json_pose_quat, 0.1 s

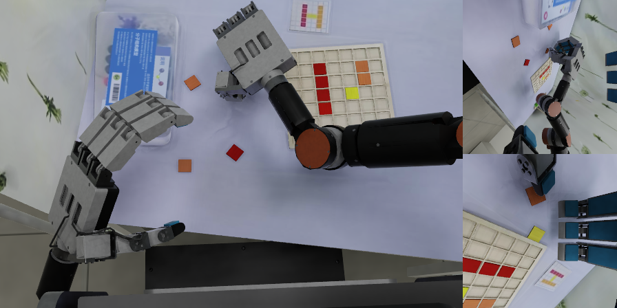R 528 -11 21, 10 -27 -96, -98 11 -14, 18, tips -100 -69 134, -90 -98 127, -65 -115 124, -39 -130 119. L 241 126 185, 16 -77 -62, 97 0 26, 141, tips -105 37 147, -155 202 129, -125 219 128, -94 233 128. Camera 85 36 907, 28 -1 -96, -4 -100 0
{"right": {"position": [0.528, -0.011, 0.021], "rotation": [0.053, 0.653, -0.743, 0.138], "gripper": 0.018, "thumb": [-0.100, -0.069, 0.134], "index": [-0.090, -0.098, 0.127], "middle": [-0.065, -0.115, 0.124], "ring": [-0.039, -0.130, 0.119]}, "left": {"position": [0.241, 0.126, 0.185], "rotation": [0.378, 0.675, 0.596, -0.214], "gripper": 0.141, "thumb": [-0.105, 0.037, 0.147], "index": [-0.155, 0.202, 0.129], "middle": [-0.125, 0.219, 0.128], "ring": [-0.094, 0.233, 0.128]}}

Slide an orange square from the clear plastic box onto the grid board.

{"right": {"position": [0.532, -0.012, 0.015], "rotation": [0.054, 0.649, -0.746, 0.137], "gripper": 0.020, "index": [-0.090, -0.097, 0.126], "middle": [-0.065, -0.114, 0.123], "ring": [-0.039, -0.129, 0.119]}, "left": {"rotation": [0.378, 0.676, 0.595, -0.214], "gripper": 0.142, "middle": [-0.125, 0.218, 0.128], "ring": [-0.094, 0.234, 0.127]}}
